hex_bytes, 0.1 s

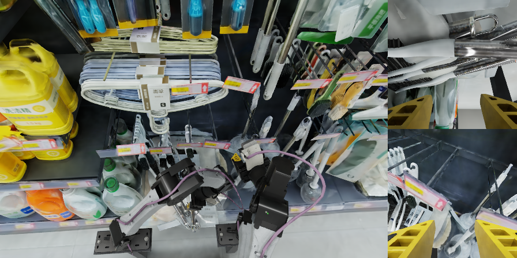R 166 660 363, -26 36 90, 90 -24 36, 43. L -18 1024 326, -56 83 0, 4 2 -100, 51. Camera 1245, 0 82 57, 100 0 0

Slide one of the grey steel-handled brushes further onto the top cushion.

80080080080080080089B7D27F57CD8838A3628670
